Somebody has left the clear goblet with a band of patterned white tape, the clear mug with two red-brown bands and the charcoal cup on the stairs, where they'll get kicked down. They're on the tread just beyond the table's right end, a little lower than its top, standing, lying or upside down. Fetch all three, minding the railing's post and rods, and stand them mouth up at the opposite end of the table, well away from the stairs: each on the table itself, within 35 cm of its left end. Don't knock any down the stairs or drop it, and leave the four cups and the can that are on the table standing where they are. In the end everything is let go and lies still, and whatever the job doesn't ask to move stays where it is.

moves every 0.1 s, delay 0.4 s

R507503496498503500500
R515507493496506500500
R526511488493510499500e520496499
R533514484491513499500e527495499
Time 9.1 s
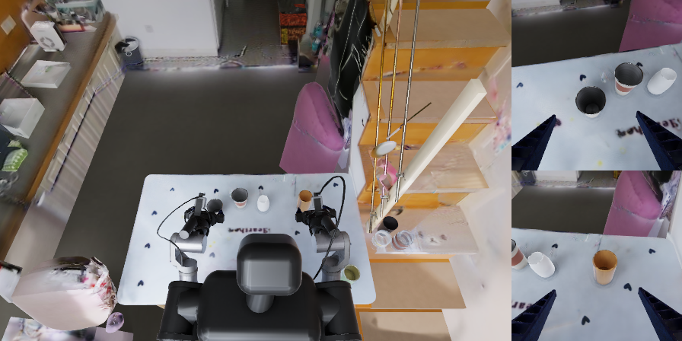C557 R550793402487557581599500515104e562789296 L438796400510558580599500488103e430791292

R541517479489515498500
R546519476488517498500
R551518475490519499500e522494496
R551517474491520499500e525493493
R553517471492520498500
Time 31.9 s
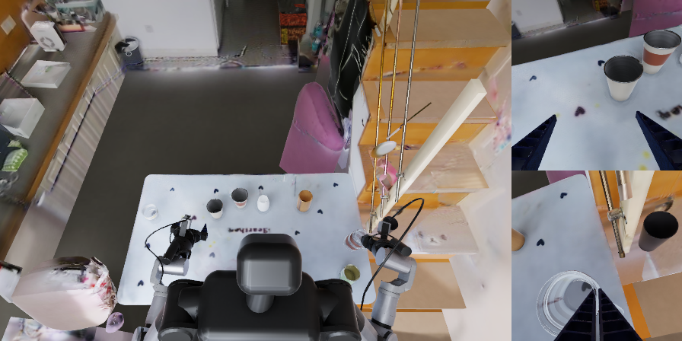C557 R611818377499575566597517483005e589777275 L424821392518549585596510474103e405779269

R436500516501489502495e483512515 L563496495497521502500
R435498515502487503495e483511515 L562496494497521503500
R435497515503487503495 L561496494497520503500
R437496513502487502495 L562497494496520502500
R435494511502486503495 L562497495497520502500
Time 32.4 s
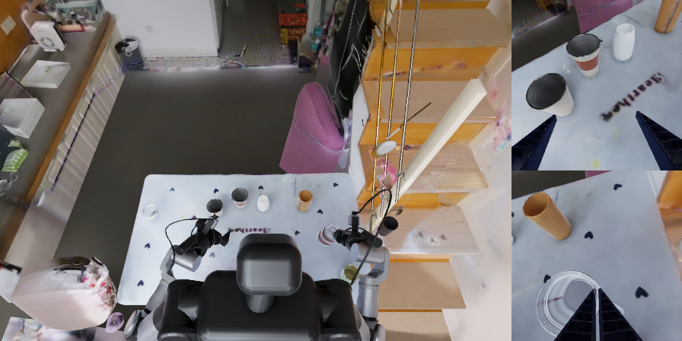C557 R579819385484573566598521501005e582782280 L456820389545555570579510440103e400778281

R436492510502486503495 L561497495497520503500
R437492509502485502495e497501520 L560498494497519503500
R444492508502487502495e500499520 L551497496497517502500
R453494507502489502495 L544498495497515501500
R465496505501492502495 L531499498498510501500
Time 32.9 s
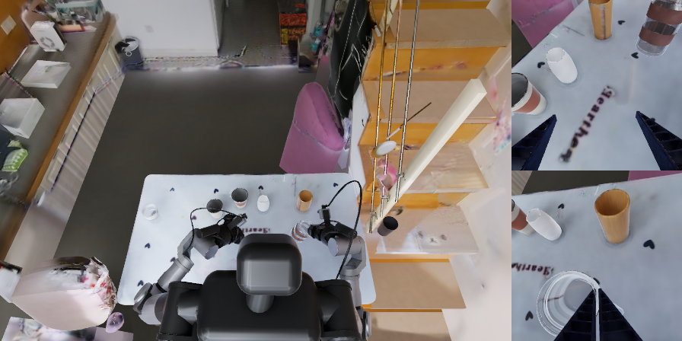C557 R547817390465570562594525525005e575786288 L487819386564562546552509415103e404779302

R474497504501494501495 L524499498499507501500
R486499501501497500495 L512500500500504501500
R494500500e504498502 L505499501
Re506498501
R498500500
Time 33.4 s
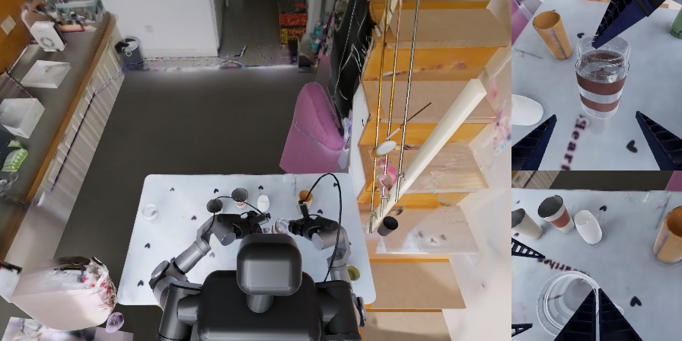C557 R526814393453567557587527541005e574786296 L507818384570566528531506405103e413778318

R497500500
R498500500
hold
hold
hold
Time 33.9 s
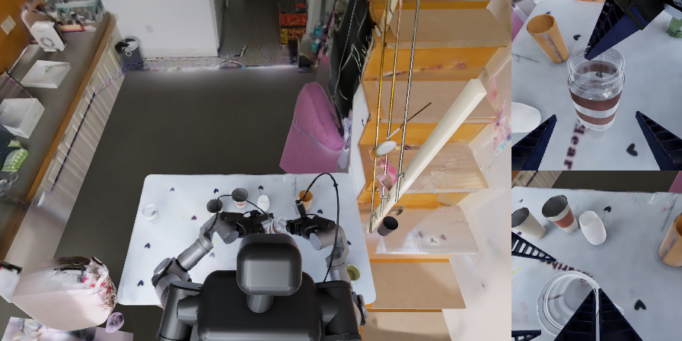C557 R525814393452567557587526542005e574786297 L508818384570566527530507405103e415778320

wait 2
L505504501
L510509503501500499500
L515513505
L517516505501501499500
L517516505
L515516506
L512512505
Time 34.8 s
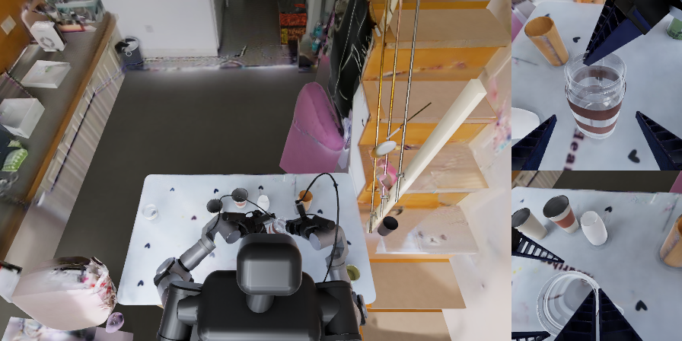C557 R525814393452567557587526542005e574786297 L512821385571565527530507405103e418779320

L510509504
L505505502500499501460
L501502501500500501460
L500500500501500500460
L500500500501500500460
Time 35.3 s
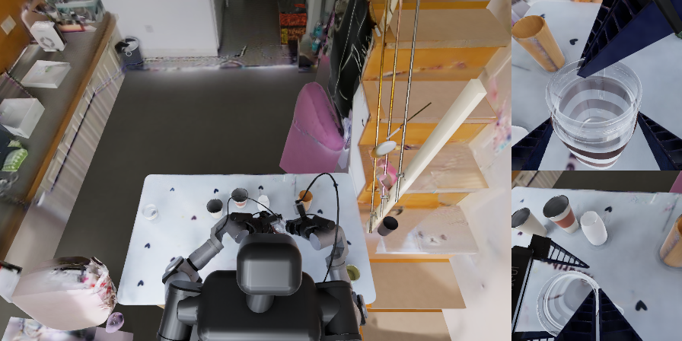C557 R525814393452567557587526542005e574786297 L520827388572564527529507405103e424780322

L500500500500500500460
L500500500500500500460
hold
hold
hold
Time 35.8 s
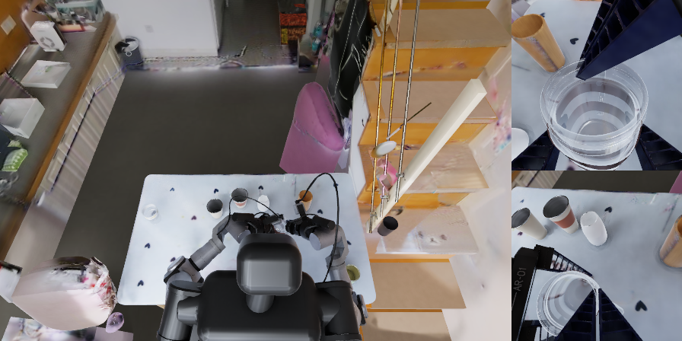C557 R525814393452567557587526542005e574786297 L520828388571564527529508405074e425780322

hold
R500500500500500500527
R500500500500500500527
R500500500500500500520
hold
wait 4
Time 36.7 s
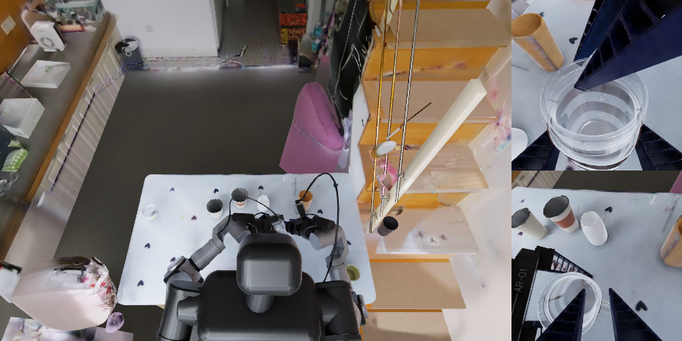C557 R525814393452567557587526542031e575786296 L520828388571565527529508405074e425780322

hold
R505493494
R509487489
R520481482
R527476477499502499500
R546488485499509497500 L491500498500498499490
R558502494500514496500 L482500496501495499490
R565513497499517496500 L468503492501492499490
R566514499499517496500 L461501488501490498490
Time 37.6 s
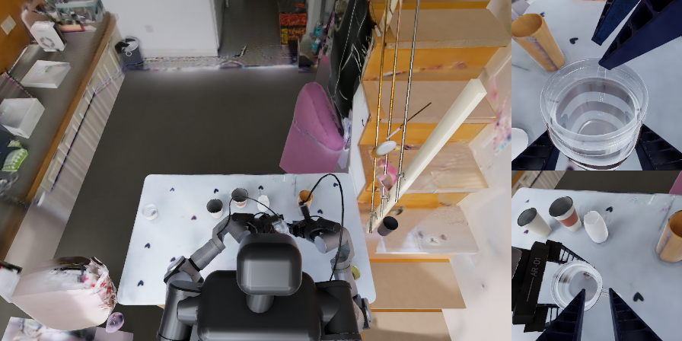C557 R531807386452567557587527541031e578785292 L520828388571565527529508405074e424781320

R567516499498517496500 L449503486502487498490
R567516499498517495500 L445502485502486497490
R567516499498518495500 L440503485502484497490
R566516499499518496500 L439502487503484497490
R566516499499517496500 L439503488502484497490
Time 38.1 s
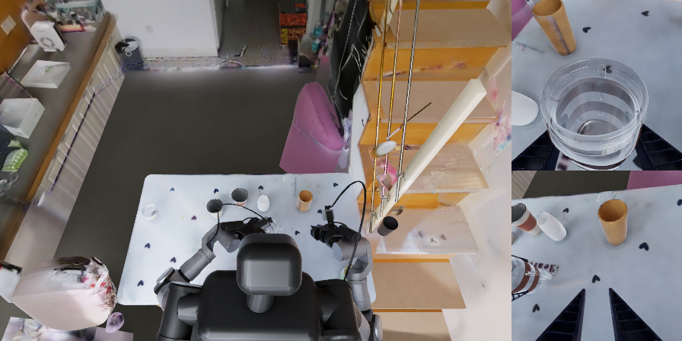C557 R562810386474570566596521516031e583782282 L503828384568561541544510411074e414782306

R566516498498517496500 L438503491502483497490
R566515498498517496500 L437503494503482497490
R566514499499517496500 L436505496502482497490
R566515498499518496500 L436505500502481497490
R565515498498518496500 L435505504502481497490
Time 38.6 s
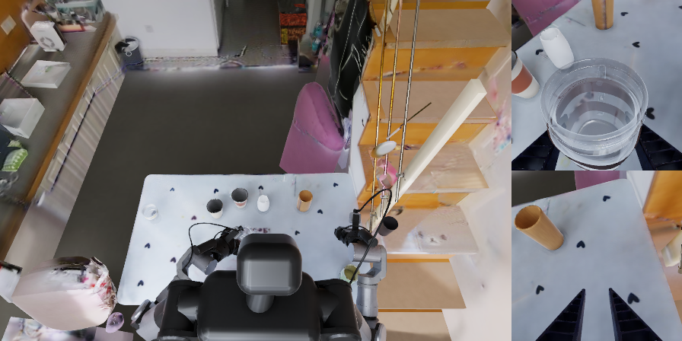C557 R595818386500572569598513486031e584781279 L472828379556555562569511428074e402779280

R565515499498517496500 L437506509502481497490
R565514499499517496500 L437506514503480497490
R564516499499517496500 L440505522503480496490
R562516500499516496500 L442505527502480496490
R549520506499511498500 L447503536503480497490
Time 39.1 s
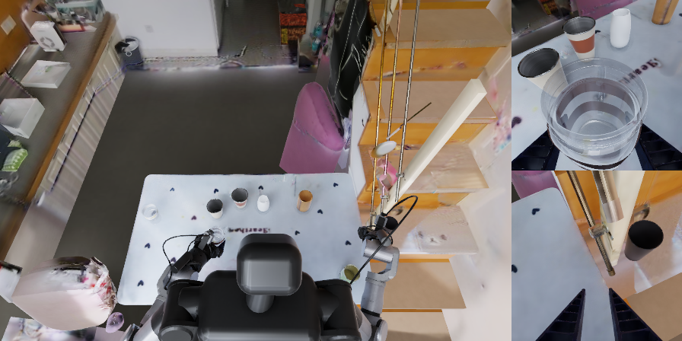C557 R629825387526573563590505456031e587780285 L439830380535548580589510455074e401774265

R537525511499507499500 L451504540503481497490
R524523511499503499500 L454504542503481496490
R513520510 L454503542503482496490
R506511505 L461503537502484497490
R501504501 L466503531502486498490
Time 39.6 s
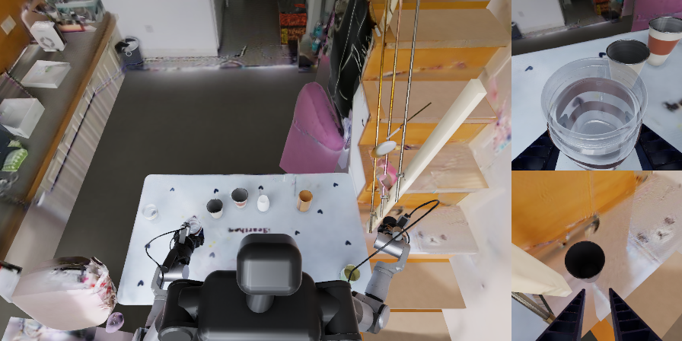C557 R656834390544571555578500437031e590778297 L411831395507542591599506489074e409781269

L477503523502490497490
L482502517501493498490
L491502508500496499490
L499501503
L501502500
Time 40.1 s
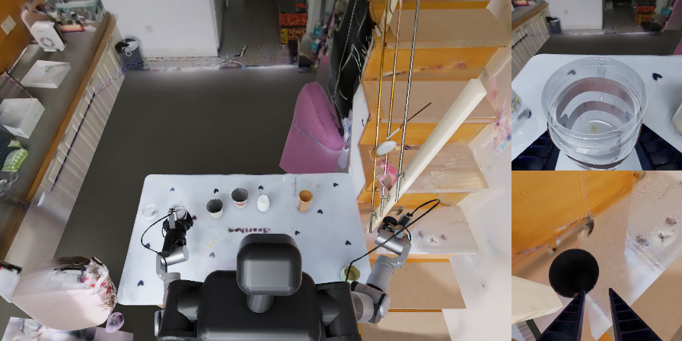C557 R659839393545571554577500436031e591776304 L391832412485538591599501516074e419788285

L501501500e495499499
Le495499499
L501502499
hold
hold
